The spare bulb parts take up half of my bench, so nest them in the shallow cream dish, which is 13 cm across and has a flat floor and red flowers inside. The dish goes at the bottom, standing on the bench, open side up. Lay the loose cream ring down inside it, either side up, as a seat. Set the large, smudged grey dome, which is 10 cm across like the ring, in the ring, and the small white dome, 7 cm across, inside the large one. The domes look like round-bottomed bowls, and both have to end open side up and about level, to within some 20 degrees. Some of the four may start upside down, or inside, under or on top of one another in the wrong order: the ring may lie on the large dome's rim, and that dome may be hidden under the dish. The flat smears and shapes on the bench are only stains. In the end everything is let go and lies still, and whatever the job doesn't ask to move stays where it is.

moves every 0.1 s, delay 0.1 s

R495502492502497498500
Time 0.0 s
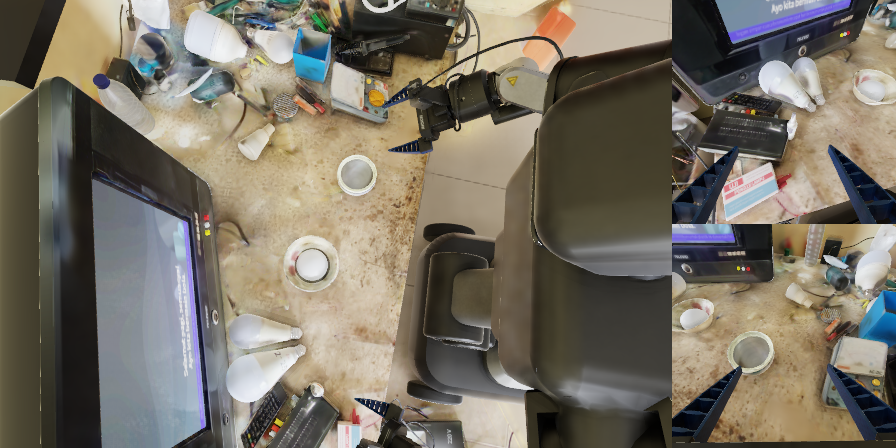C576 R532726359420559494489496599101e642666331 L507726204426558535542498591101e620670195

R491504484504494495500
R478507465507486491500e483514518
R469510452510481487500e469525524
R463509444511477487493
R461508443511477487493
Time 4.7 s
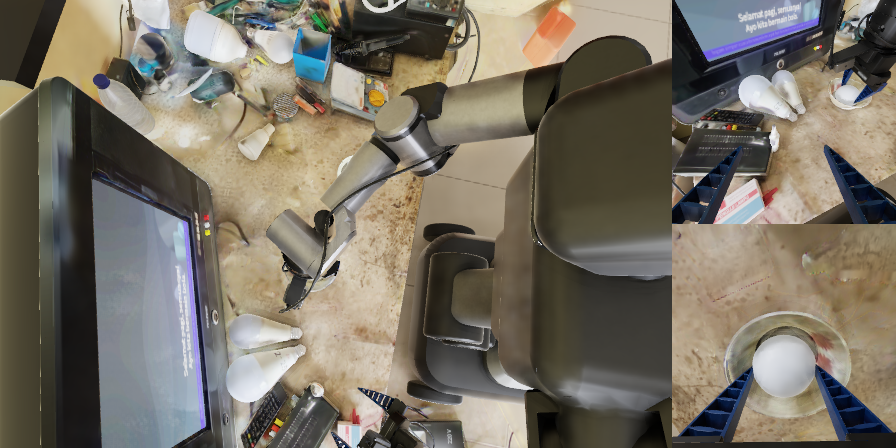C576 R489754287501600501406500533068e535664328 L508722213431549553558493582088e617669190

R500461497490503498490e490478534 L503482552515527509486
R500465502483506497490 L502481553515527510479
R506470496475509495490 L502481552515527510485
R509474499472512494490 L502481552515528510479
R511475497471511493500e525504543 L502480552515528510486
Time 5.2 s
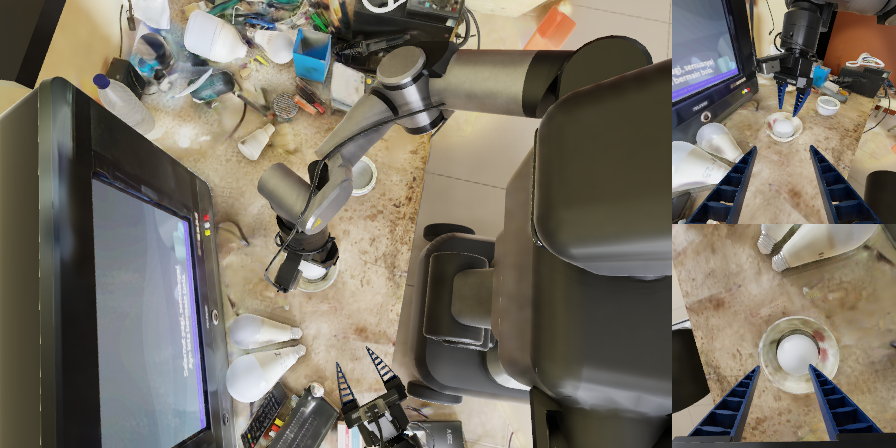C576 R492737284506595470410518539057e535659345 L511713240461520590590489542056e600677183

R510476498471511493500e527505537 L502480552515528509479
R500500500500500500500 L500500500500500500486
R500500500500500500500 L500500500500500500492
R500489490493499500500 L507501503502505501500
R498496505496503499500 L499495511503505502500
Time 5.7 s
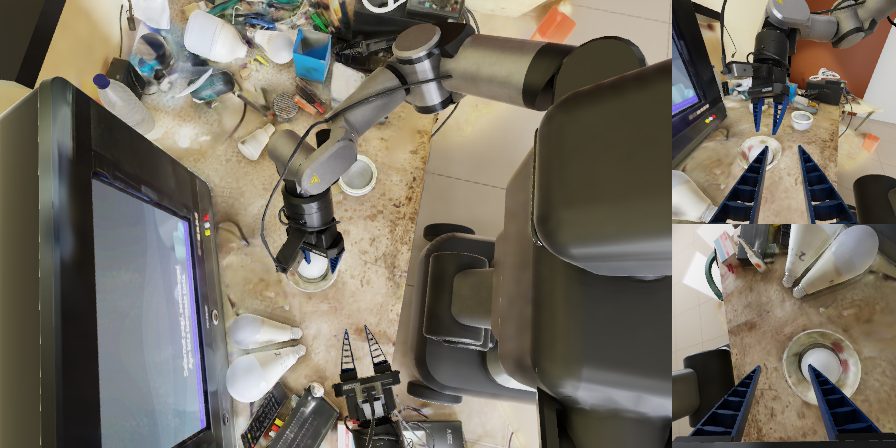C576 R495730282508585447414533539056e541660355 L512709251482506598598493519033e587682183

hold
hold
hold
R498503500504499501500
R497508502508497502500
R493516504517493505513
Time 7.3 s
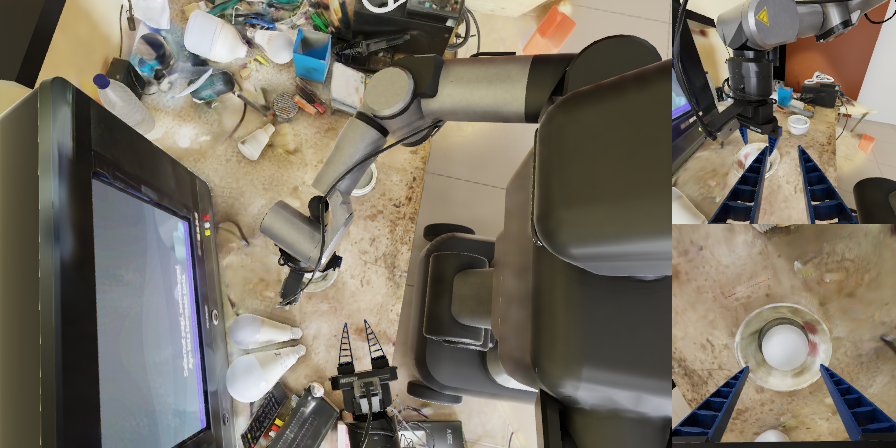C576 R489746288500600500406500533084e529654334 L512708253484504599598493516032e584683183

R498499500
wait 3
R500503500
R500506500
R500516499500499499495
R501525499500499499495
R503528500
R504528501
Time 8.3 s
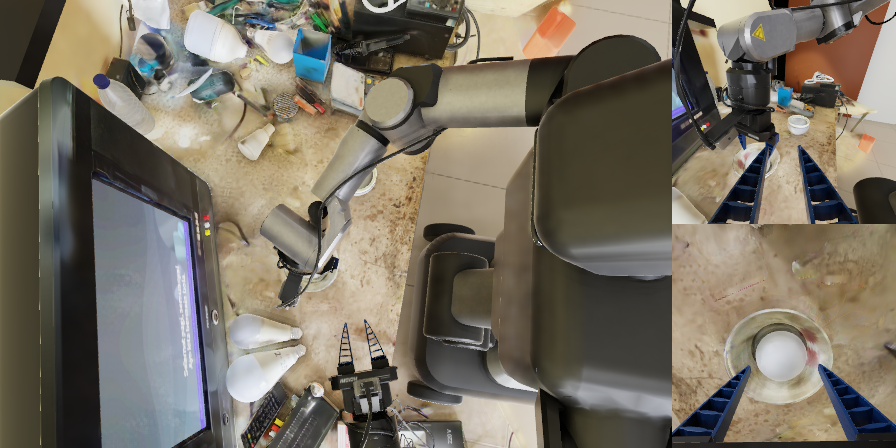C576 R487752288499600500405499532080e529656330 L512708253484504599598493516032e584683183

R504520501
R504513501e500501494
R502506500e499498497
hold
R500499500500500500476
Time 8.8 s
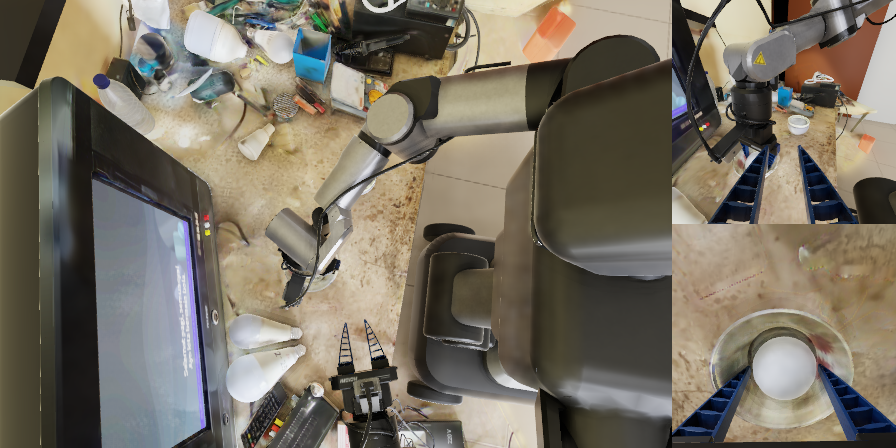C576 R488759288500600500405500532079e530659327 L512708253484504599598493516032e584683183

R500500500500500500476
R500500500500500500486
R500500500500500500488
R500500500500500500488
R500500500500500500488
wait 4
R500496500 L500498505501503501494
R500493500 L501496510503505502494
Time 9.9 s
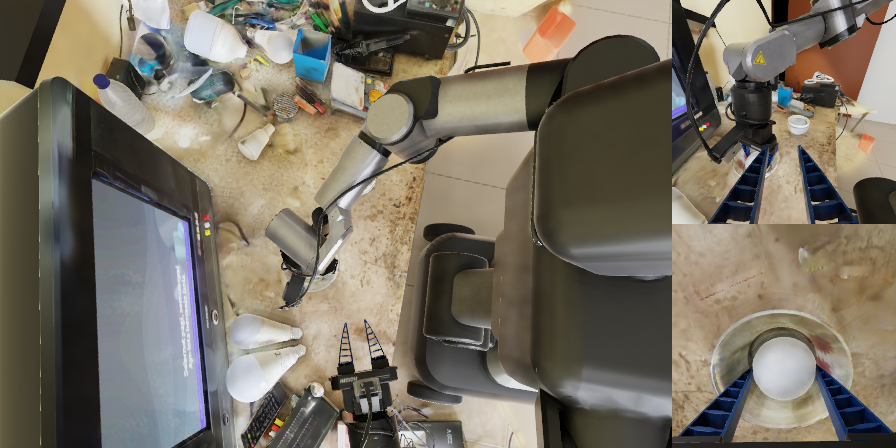C576 R488759288500600500405500532069e530658327 L512708253485504599599493516031e583683183

R499480500 L501491521506511504500
R499469500 L501487530509515505500e458502498
R500462498495502499490 L499487527508514505500e459498495
R502462497490503498490 L501494518505510503500
R505466497481507496490 L500497509503505501500
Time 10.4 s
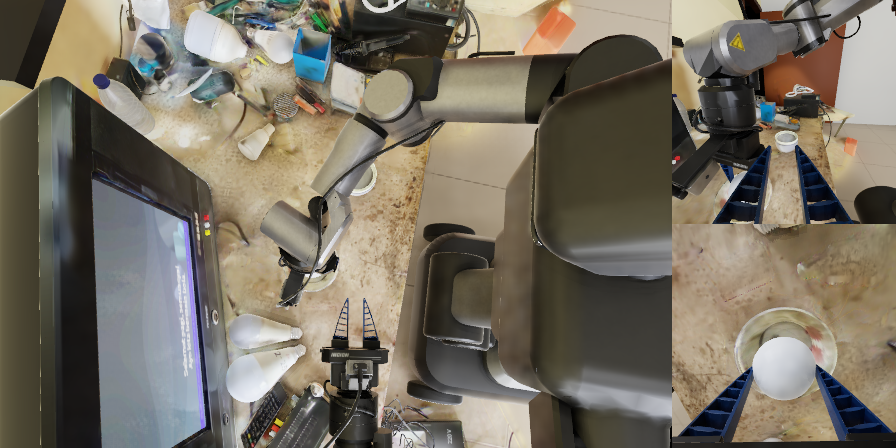C576 R489746287501600495406503534069e529654335 L512704264504493600600500496027e570684183

R508471496474510494490 L500498503e491494491
R511476498472511492490 Le494491486
R512477498471511492490 L502502499
R512476497471512492490 L501500500
R512477498471512492490
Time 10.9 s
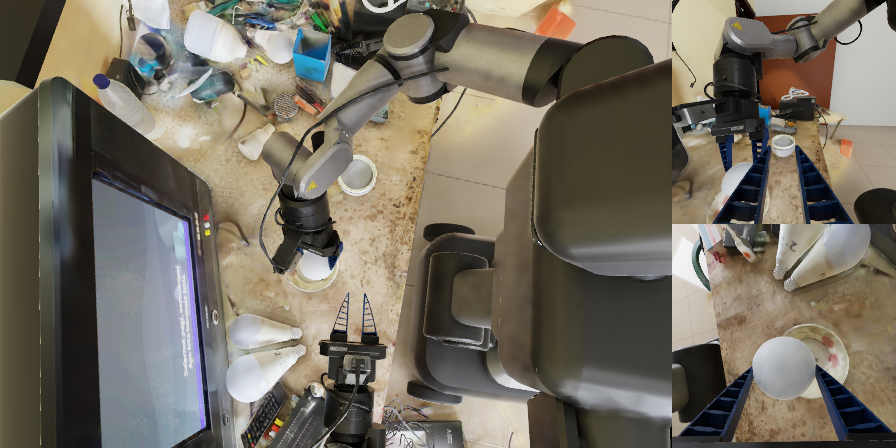C576 R493731284508586450414531540068e538655356 L512703266507491599600500493027e565683181

R512477497471512492490 Le494492489
R512477498471512492490 Le493491487
R512477498471512492490 L501502499
R511478499472512491490
R512478498472512491490
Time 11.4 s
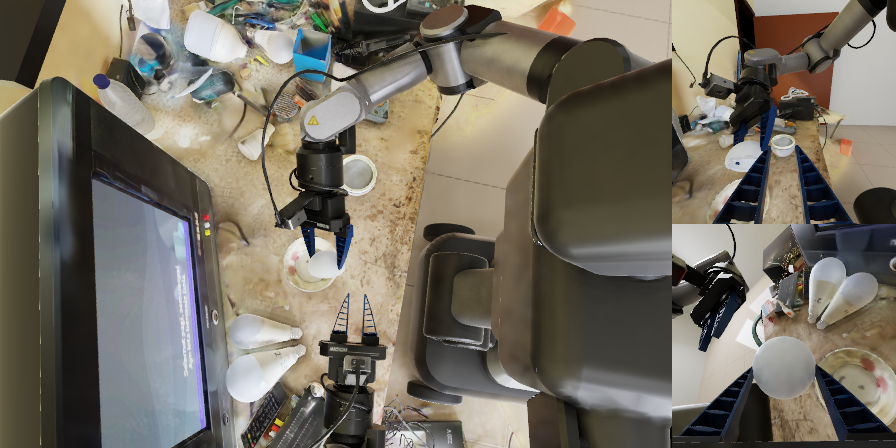C576 R499717281503548412426560531068e554665365 L512703265507491599600500493027e564681179

R511477497471512491490
R512478497471511491490 Le494492490
R511478497471511491490 Le493492489
R509483498478509493490
R507490499485507495490
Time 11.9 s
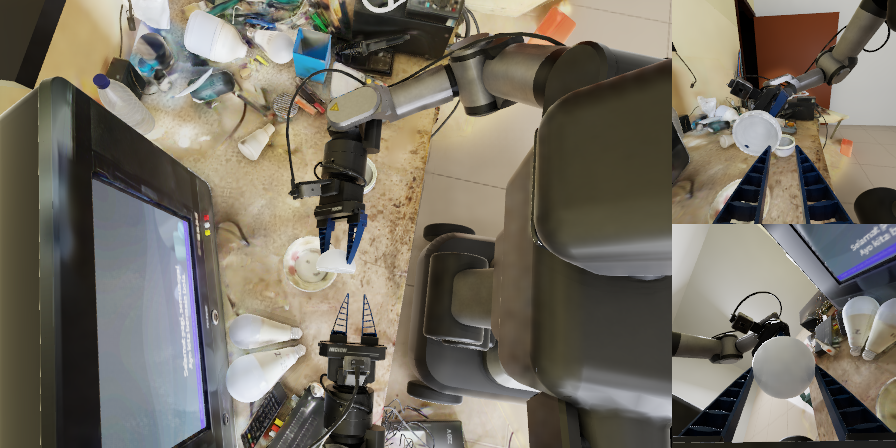C576 R504704279489501401440579507068e568676362 L512703265507491599600500493027e562679177

R503495500492503498490
R502499500497501499490
hold
hold
hold
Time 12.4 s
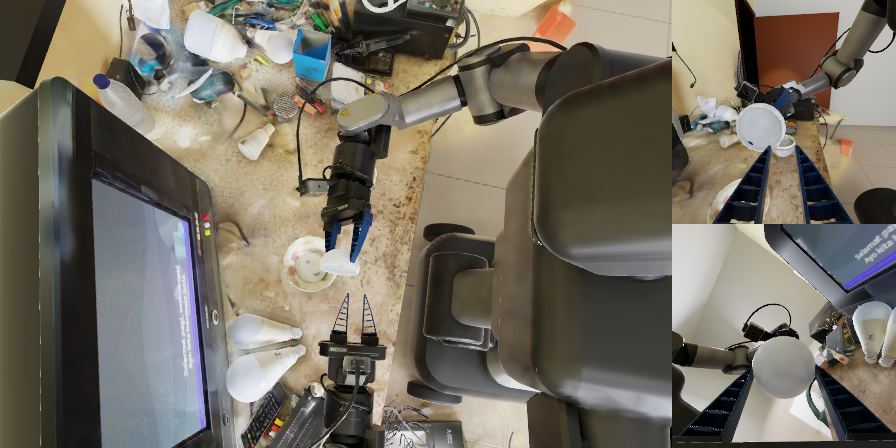C576 R505702279485491402442581502068e573679359 L512703265507491599600500493027e562679176

hold
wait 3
L500499504
L500499508
L501497517499500501500
L501497525
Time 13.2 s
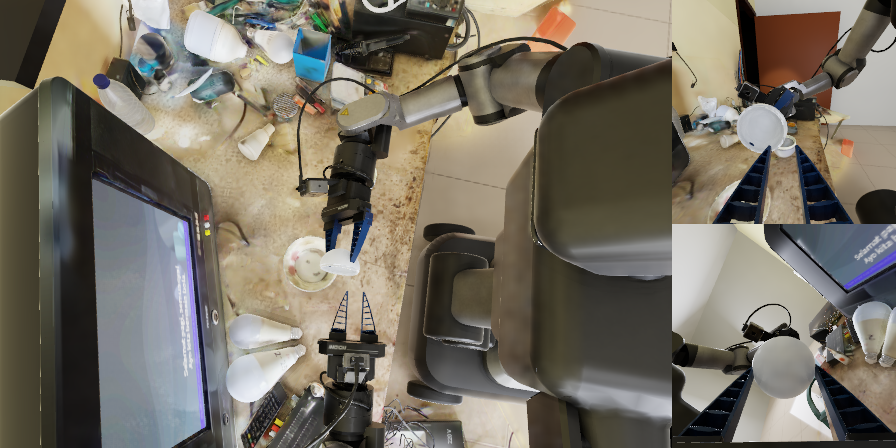C576 R505702279485491402442582502068e573679359 L512703267506492599600500494027e562679177

L503496526
L503497525
L502497517
L502498510
L501499505500500500474
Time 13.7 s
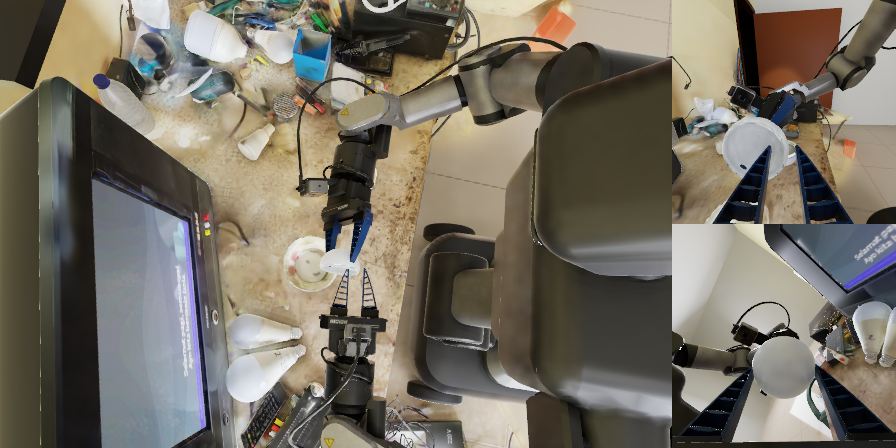C576 R505702279485491402442582502068e573679359 L512702278506492600600501494027e561681180

L501499503500500500474
L501499502500501500486
hold
hold
hold
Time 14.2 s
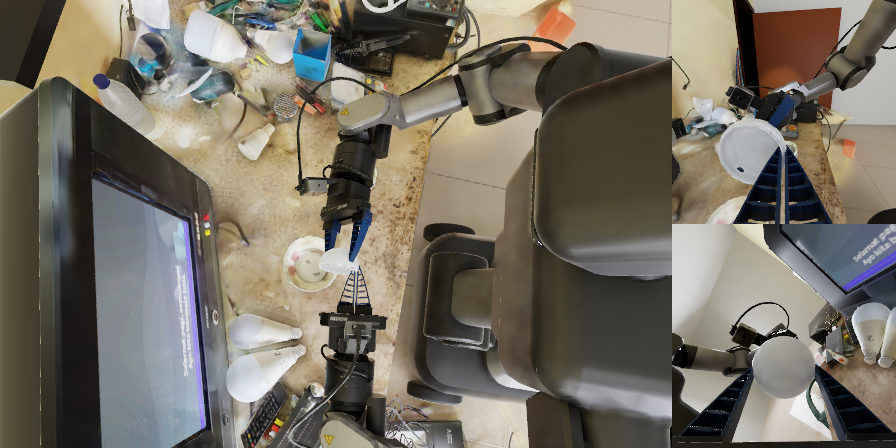C576 R505702279484491402442582502068e573679359 L513702279507492599600501494003e561681180

hold
R501501500500500500514
R501501500500500500506
R500500501500500500515
R499500502500500500509
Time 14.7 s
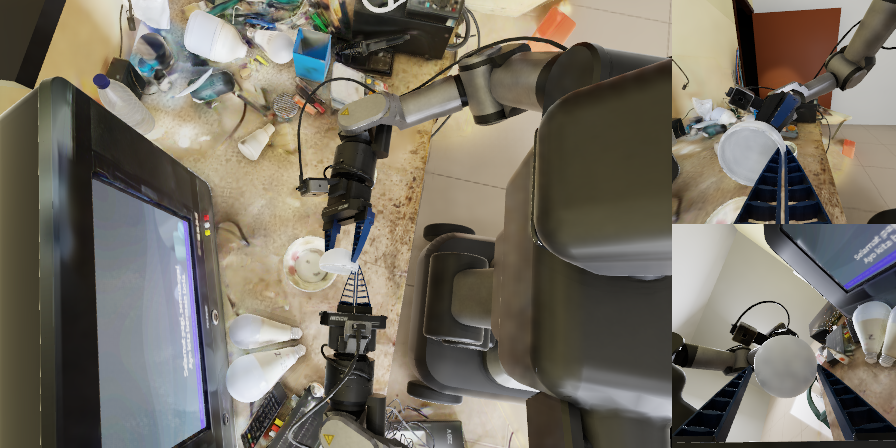C576 R505702279484491402442582502078e573679360 L513702279507492599600501493002e561681180

R500501511500500500507 L499500496
R501502519 L499499492
R503506529506499502500 L496503482493499501499
R506511534511498504500 L494506473486498501499
R509518537520495507488 L493512468476497502499
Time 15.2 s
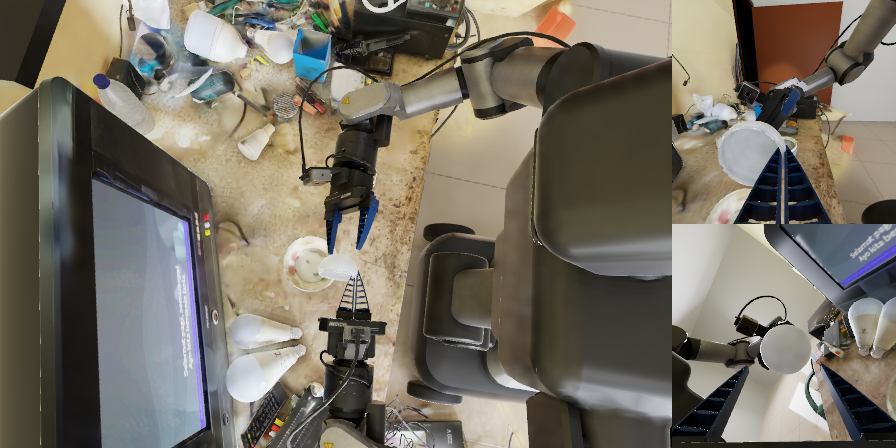C576 R507704287487495401441581504085e573676363 L512702275506499600600500494002e560678176

R511523536526492510488e498469534 L493516467469497502499
R512524536529491511484e498465535 L493516466466497503499
R513525536529490511490 L494517466466498503499
R514524535529490511486 L494516466466498503499e476446477
R513523536529491511490 L493515466466498503499e473452487
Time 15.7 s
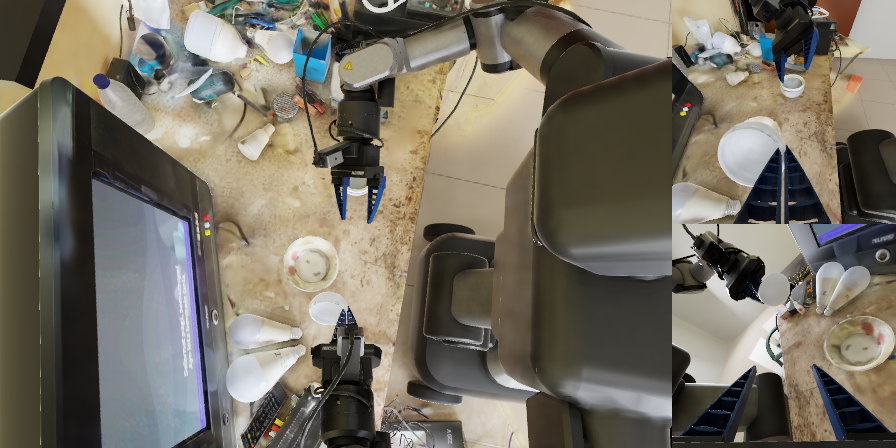C576 R514717305498540408426562528064e574662378 L507711257499552585600500501002e554656158

R513523536529491511486 L492514467466499504499
R513523536529491511491 L492514467466499504499
R513523535528490511486 L491514467466499503499
R514522535528490511490 L491513467466499503499
R514522534528490510486 L492509477474499503499
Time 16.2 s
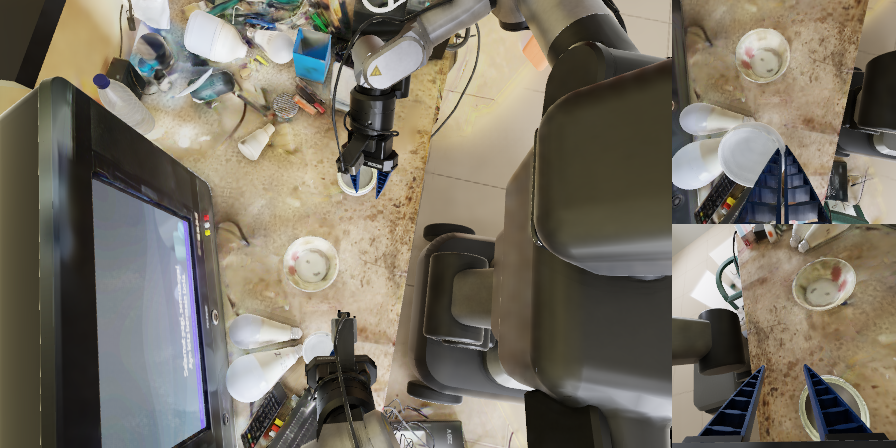C576 R521731324499581441412527539043e578648387 L503720239493592538600506504002e540642158

R514522533528490510491 L495506486482500502499
R510516524521492508491 L498503493491500500499
R508510515514494506495 L499500498
R503505508507497503500 Le496490499
R503502502 Le496490499
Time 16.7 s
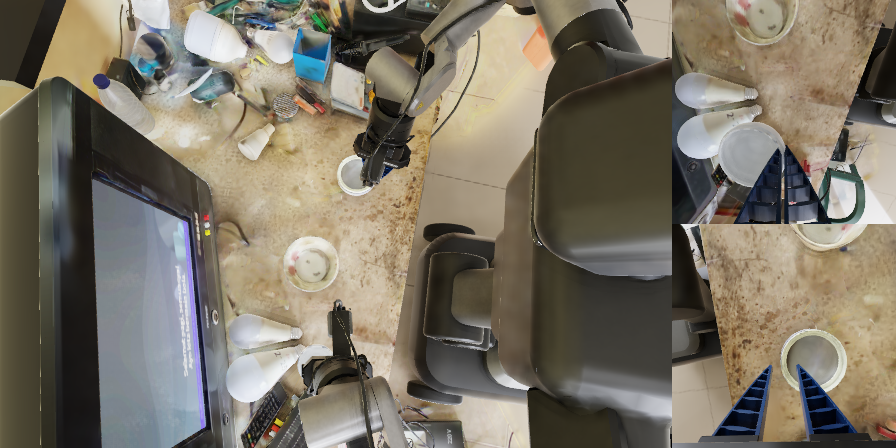C576 R526739337492596475405500533028e579643389 L502722234491598517600508503002e532645164

L499500498
hold
hold
hold
hold
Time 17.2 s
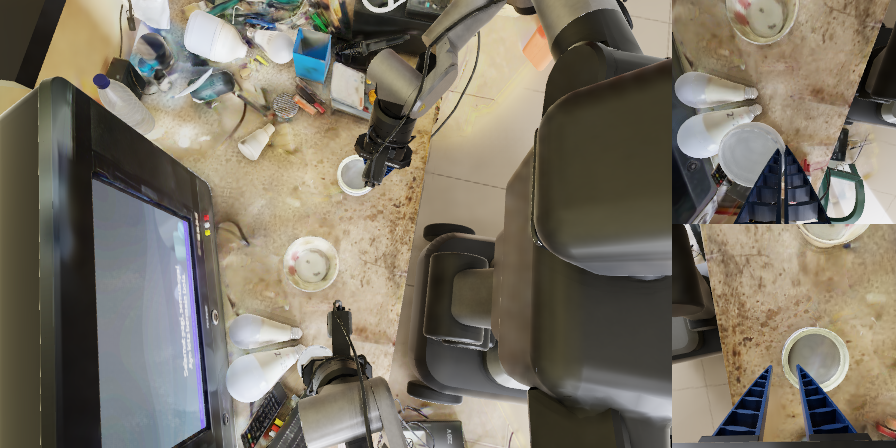C576 R526740337492597475405500532028e579643389 L502722233491598517600508503002e531643164

hold
hold
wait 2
R499504500
R499508499
R499517498
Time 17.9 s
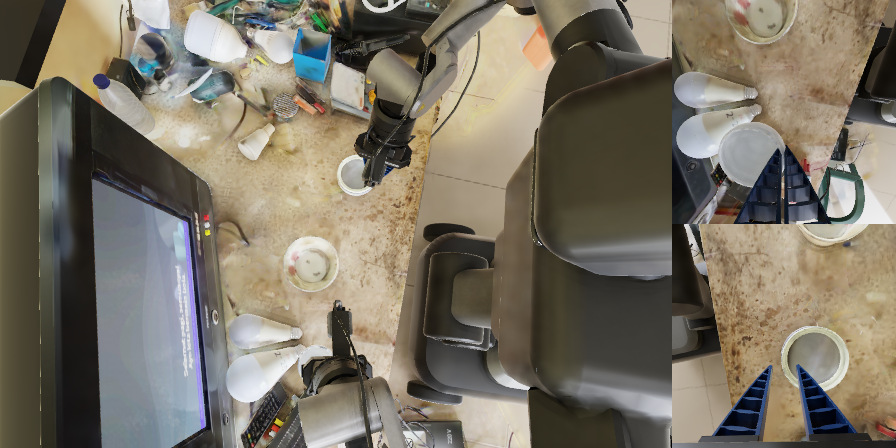C576 R526741338492597476405500532028e579643389 L502722233491598516600508503002e531643164

R499523497
R500519498
R500511498
R500505499500500500471
R500503499500500500471
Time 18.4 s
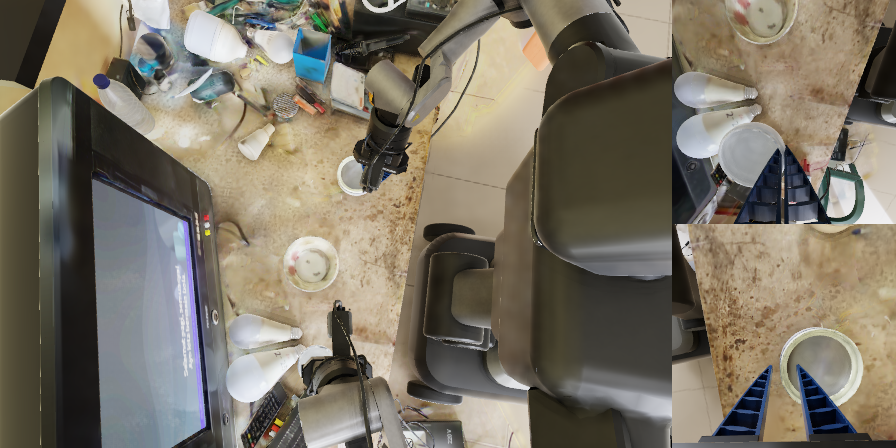C576 R526748337492597476405500532022e579648387 L502722233491598516600508503002e531643164

R500502499500500500484
R500501499500500500493
R500501499500500500493
R500501499499500500493
R500497499
R500494500
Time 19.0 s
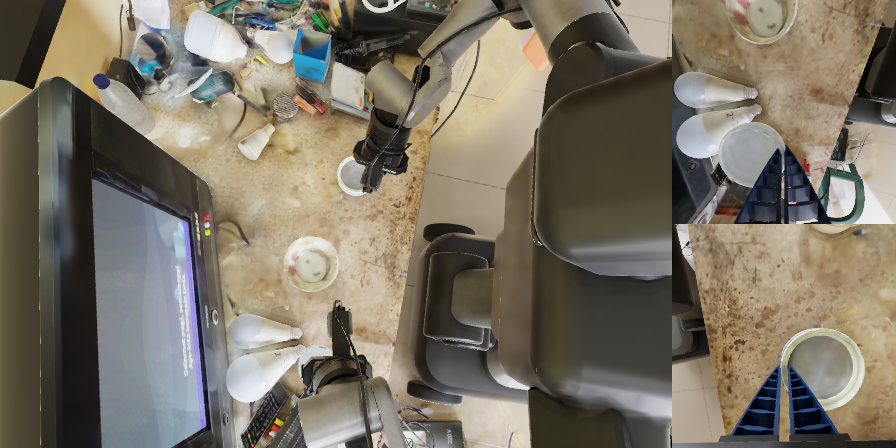C576 R526748337492596475405500532007e578649387 L502722233491598516600508503002e531643164

R496486493
R492480485
R479483465
R472491450
R468497440
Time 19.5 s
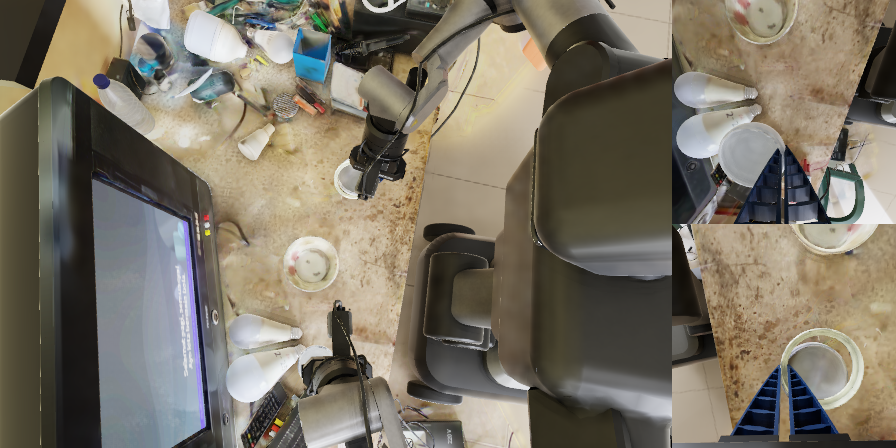C576 R522743329493597476406501533007e573651384 L502722233491598516600508503002e531643164

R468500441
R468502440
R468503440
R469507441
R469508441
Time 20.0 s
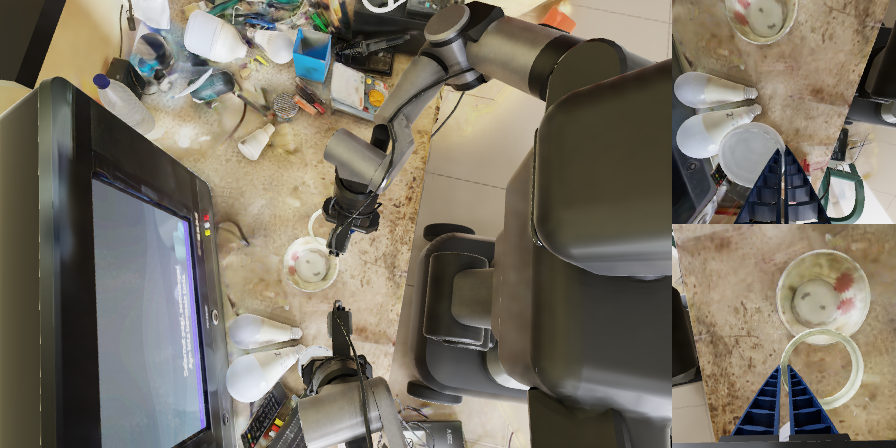C576 R507744300492596475405501533007e555665366 L502722233491598517600508503002e531643164

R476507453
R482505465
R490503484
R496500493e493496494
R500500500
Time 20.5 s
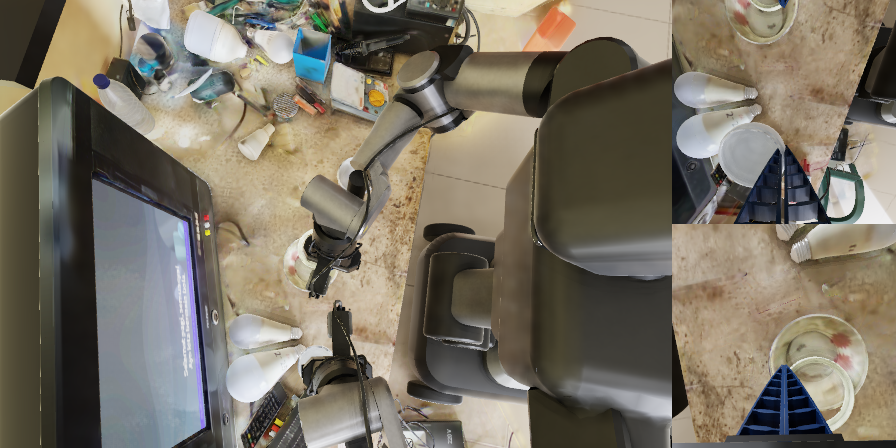C576 R499748283492596474405501532000e545669349 L502722233491598517600508503002e531643164

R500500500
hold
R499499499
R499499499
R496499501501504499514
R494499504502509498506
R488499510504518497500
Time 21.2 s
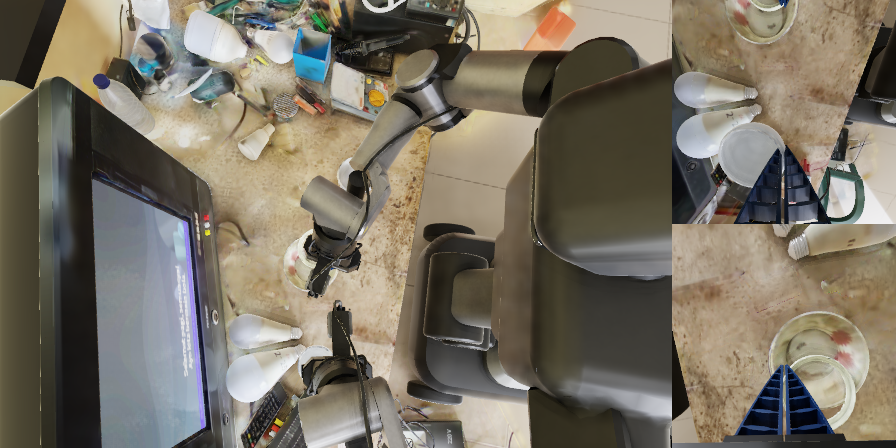C576 R499748284492597476407502536005e544668349 L502722233491598517600508503002e531643164

R484499514506525496500
R481499515508527496505
R481499515508528496506e483488485
R486507511506521497505e485489488
R488515510505513498500
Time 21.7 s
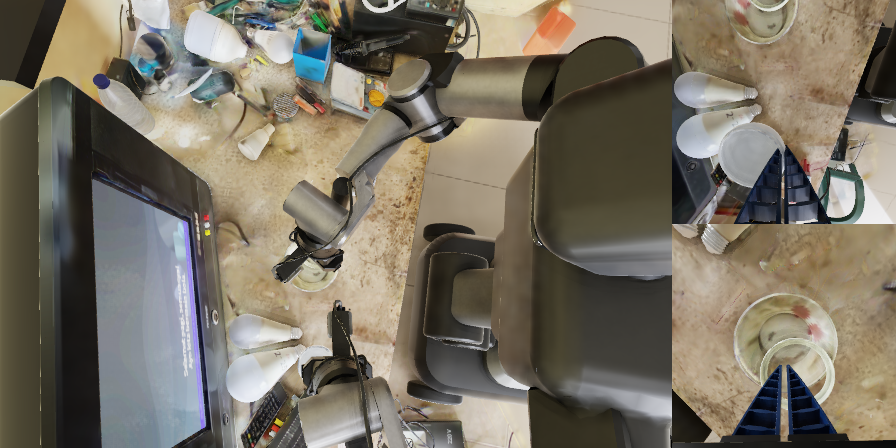C576 R491749291492599491432501573005e540667343 L502722233491598517600508503002e531643164

R496524503502506499500
R498528498
R500523494
R499516491
R496507487
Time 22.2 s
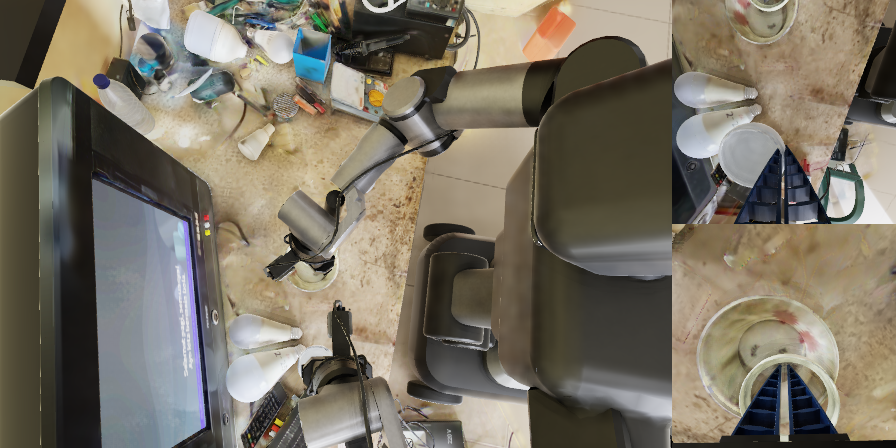C576 R489759291493600494438500579006e538667336 L502722233491598517600508503002e531643164

R494502485e491493484
R493499485e490491484
R492498486
R493499485
R494499484
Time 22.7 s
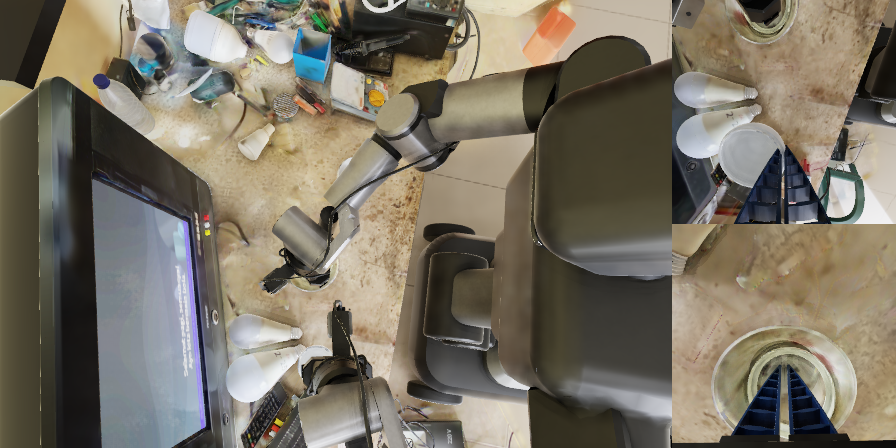C576 R486761284493600495438500579006e535666328 L502722233491598517600508503002e531643164

R495499488
R496499491
R497499495
R499499497
hold
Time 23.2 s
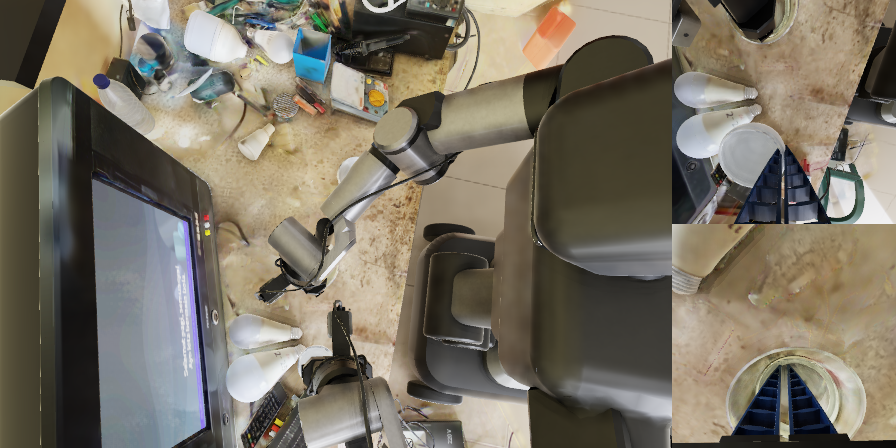C576 R485761280493600495438500579006e534665323 L502722233491598517600508503002e531643164

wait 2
R501497501
R503494503
R508488513
R512483520
R512481529
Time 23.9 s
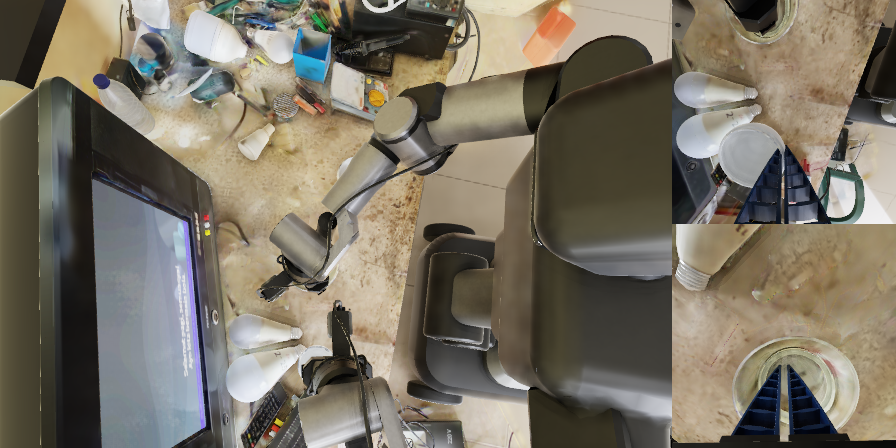C576 R487756282492600494438500579006e535664328 L502722233491598517600508503002e531643164

R511481532e502489544
R511490532e503489538
R508497530
R505505517
R505512508
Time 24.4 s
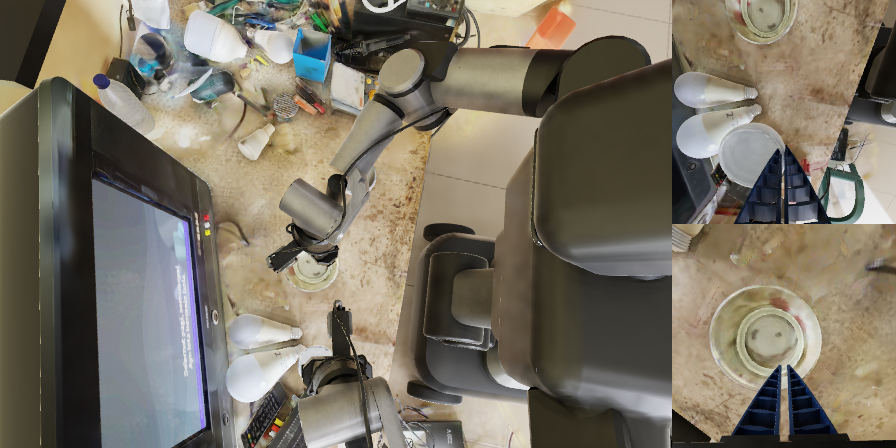C576 R491751296492600494438500579006e536661345 L502722233491598517600508503002e531643164

R503513501
R502513499
R501509498
R501507499
R501504500
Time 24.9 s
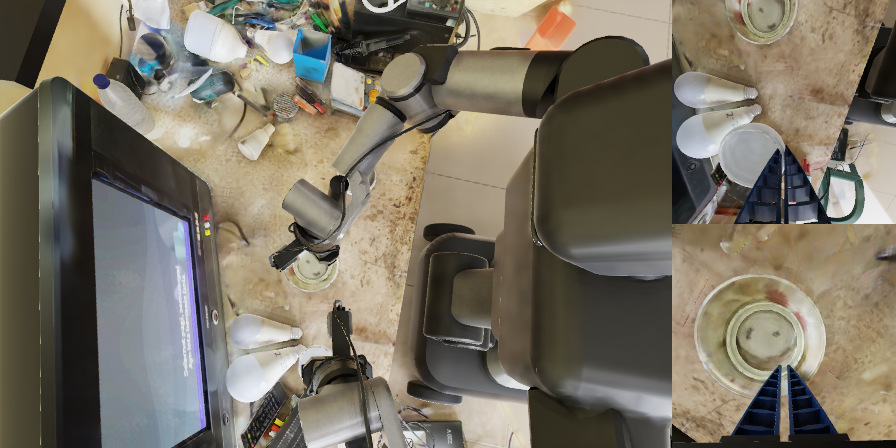C576 R491755296492600494438500579006e537663345 L502722233491598517600508503002e531643164

R501503500e497497499
R501502500e497497500
hold
R499500502
R500500502
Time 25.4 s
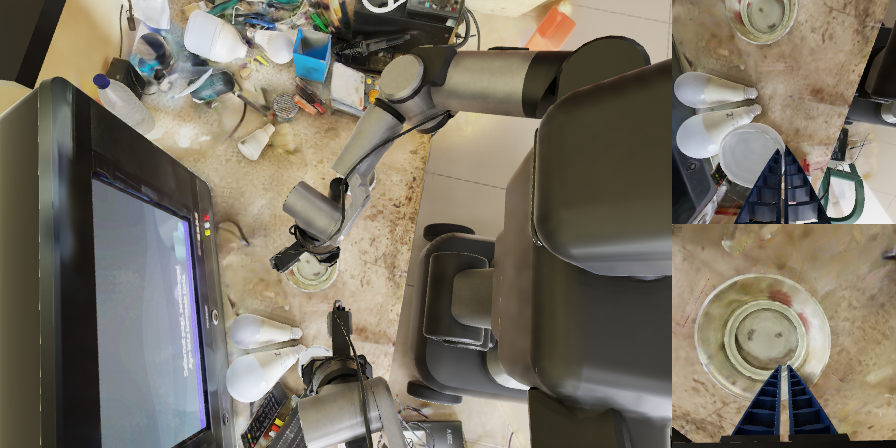C576 R492756296493600494438500578006e537662344 L502722233491598517600508503002e531643164

hold
hold
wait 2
R500497500
R500493500
R501482501
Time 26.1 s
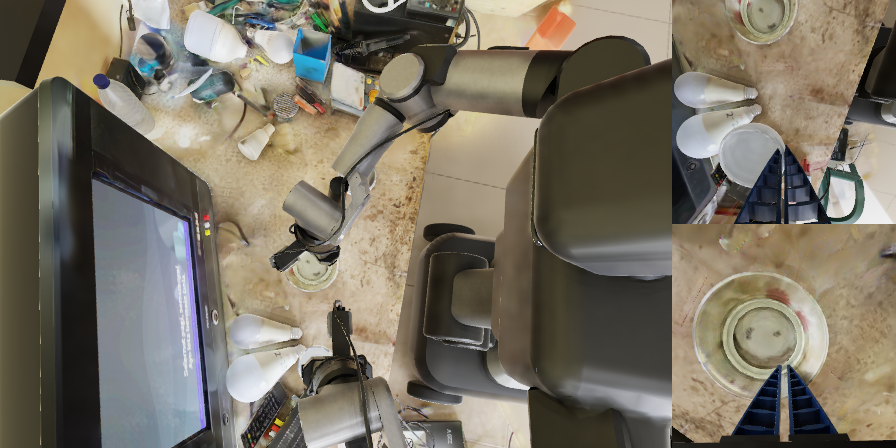C576 R492756296493600494438500579006e537662346 L502722233491598517600508503002e531643164

R502472502
R510472513498494501500
R519476524496490501500
R529486535496488500508
R533491537495486500508e528481551
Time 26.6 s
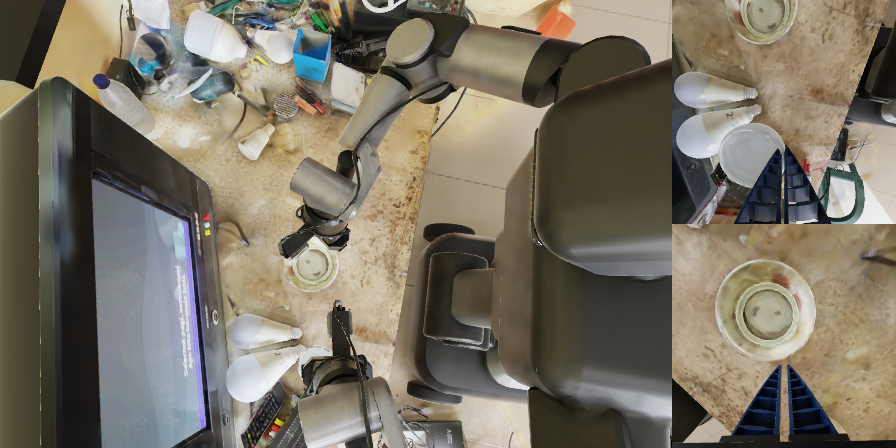C576 R497744303492599491431501572008e540656358 L502722233491598517600508503002e531643164

R536495539495486500508e533480548
R536496541496486501500
R537498540495486500506
R536499540495486500500
R535501540496487500506
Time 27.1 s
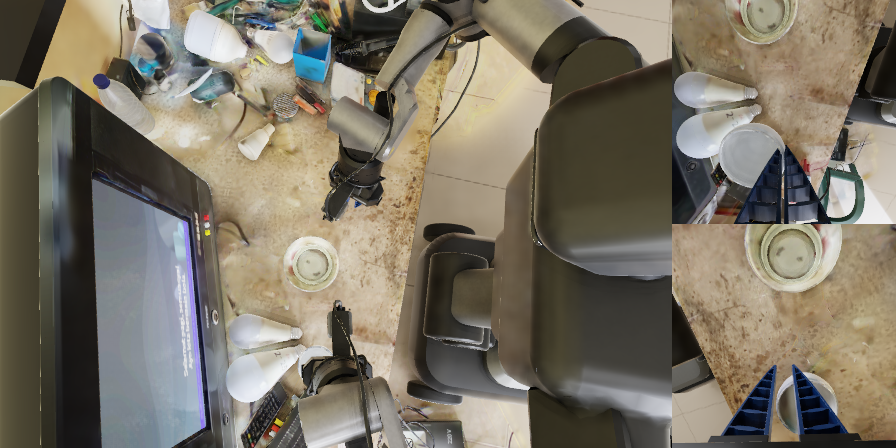C576 R514741322495598480413506550019e556646379 L502722233491598517600508503002e531643164

R536503539496487500500
R529504531497491500500e531485516
R522504523498495500500e523491510
R511502509498497500500
R505501504
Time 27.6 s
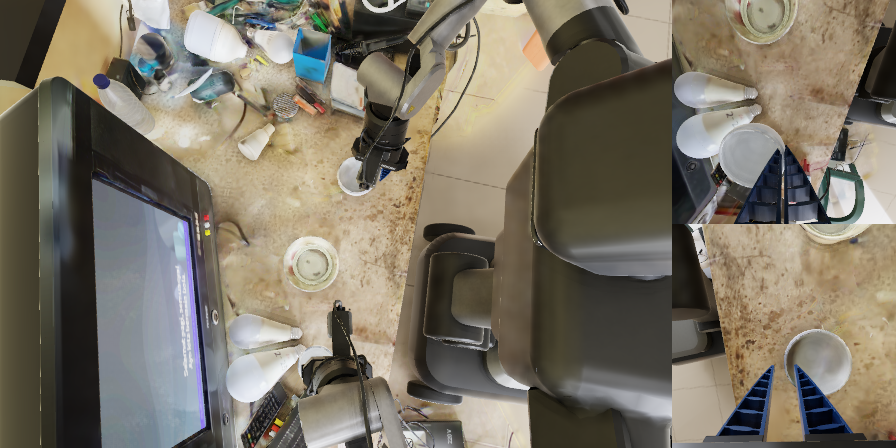C576 R527742337498596473406507533023e571637389 L502722233491598517600508503002e531643164

hold
hold
hold
R499505498
R499510498
R499520497
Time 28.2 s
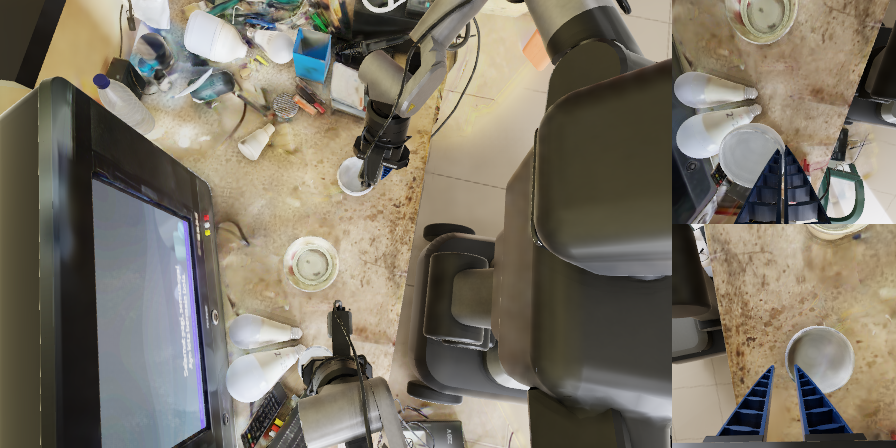C576 R527743337498596473406507533023e571638389 L502722233491598517600508503002e531643164

R501529497
R502524497
R503515498
R500507499500500500476
R501504500500500499476
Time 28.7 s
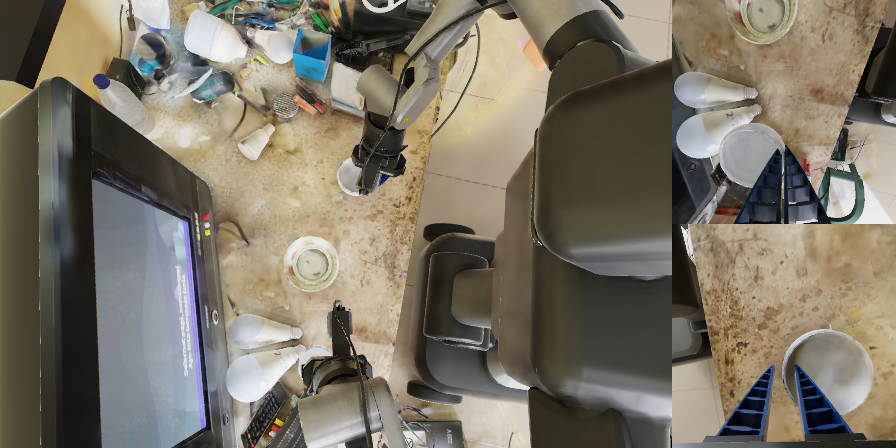C576 R527752336498596473406507533018e570644386 L502722233491598517600508503002e531643164

R501501500500500499487
hold
hold
hold
R501497500
R501492500
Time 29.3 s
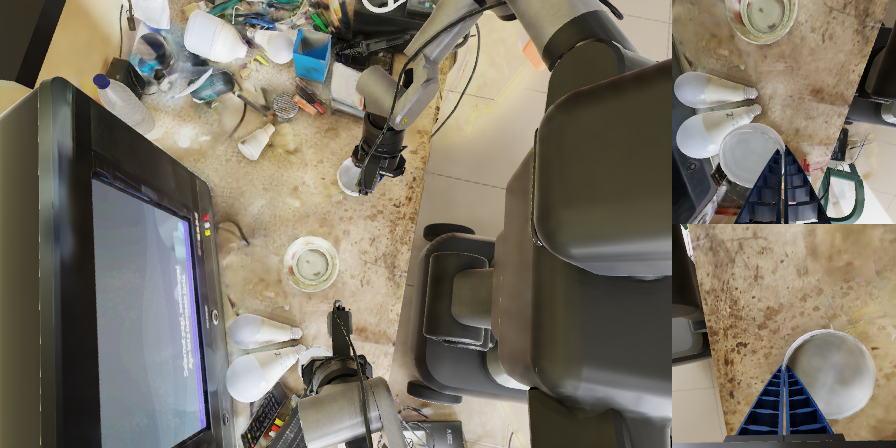C576 R527752336498596473406508533001e569644386 L502722233491598517600508503002e531643164

R496481492
R490472485
R478470466
R472473453
R467477441499498502498
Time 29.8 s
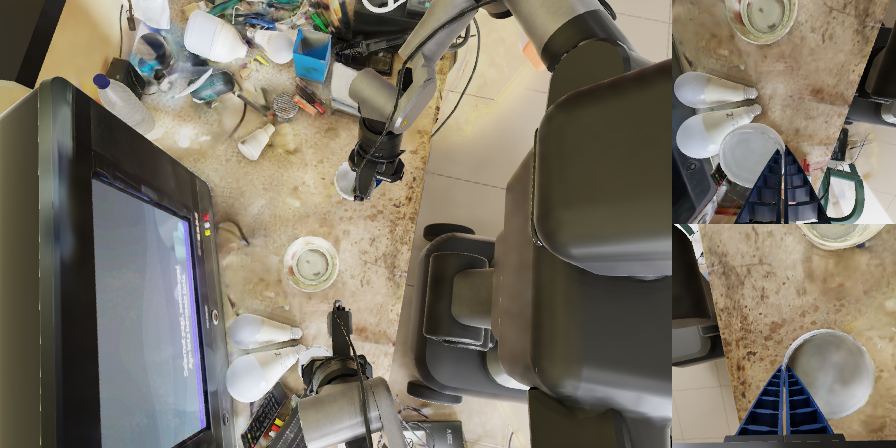C576 R524743328500597474407509534002e565643384 L502722233491598517600508503002e531643164

R467481441499497502498e464524470
R467486440499498502498e464525464
R468489440
R469494441
R468498442499498501498
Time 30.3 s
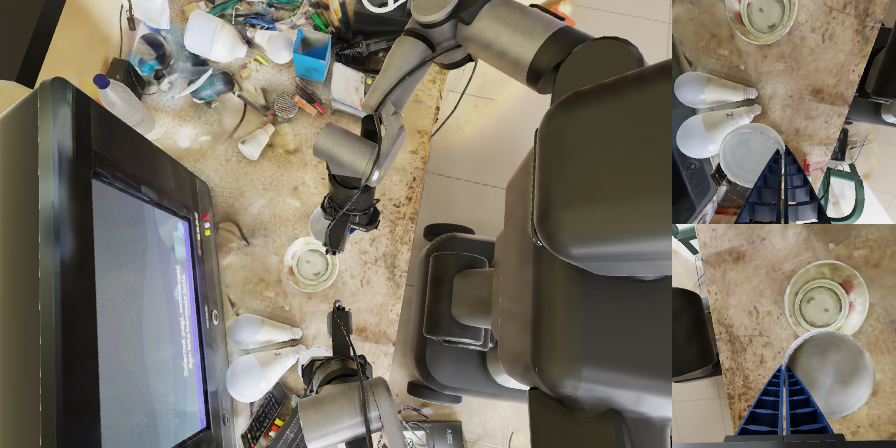C576 R509736299499596473406509533002e547653368 L502722233491598517600508503002e531643164

R476501454
R482502467
R491502484
R496499494
R498499500
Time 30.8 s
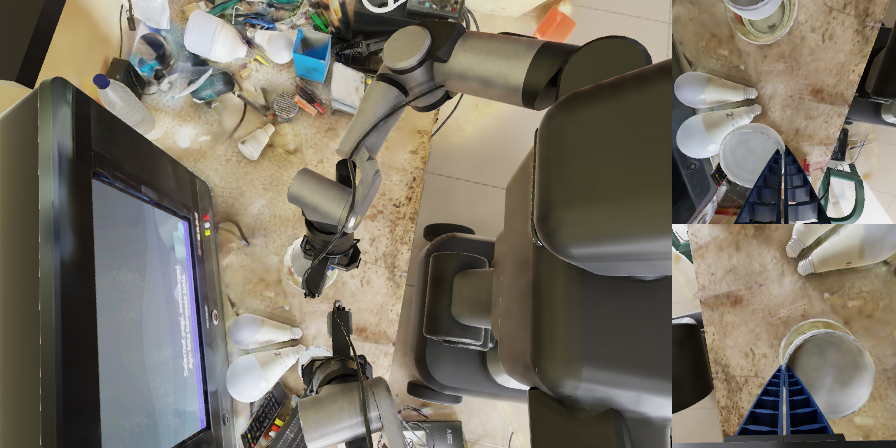C576 R500737282500596472405509531002e537657352 L502722233491598517600508503002e531643164

R498499501
R498499501
R498499501
R498499500
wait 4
R500505500
R500511500
R502523500
R503533499
R504530500
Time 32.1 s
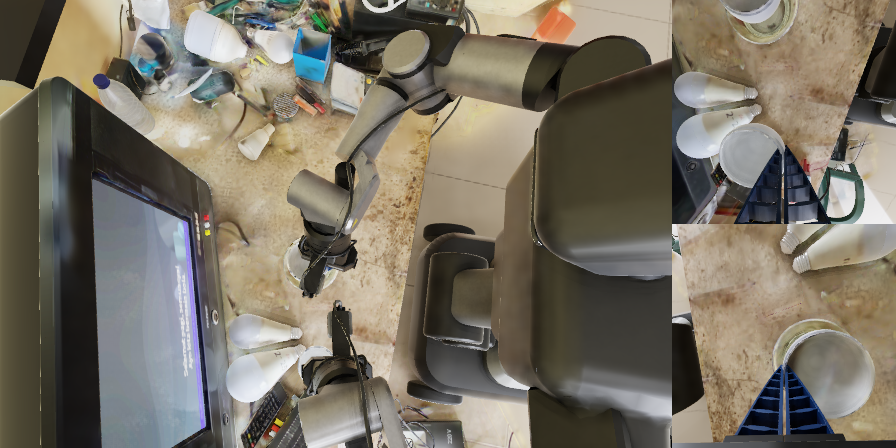C576 R498743282498596472405507531002e537659351 L502722233491598517600508503002e531643164

R504522500
R502512499500500499514
R502506499500500499512
R502502499500500500509
R502502499
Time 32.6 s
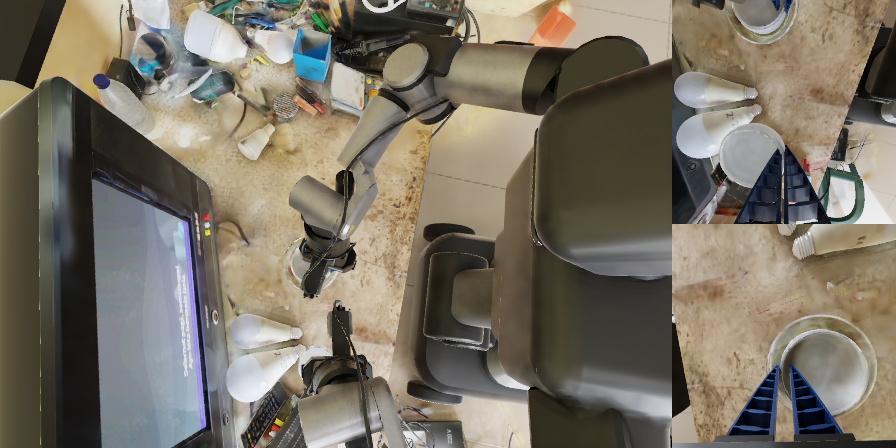C576 R498750282499596473405507531012e538662349 L502722233491598517600508503002e531643164

R503501498
R503501499
R502501499
hold
hold
hold
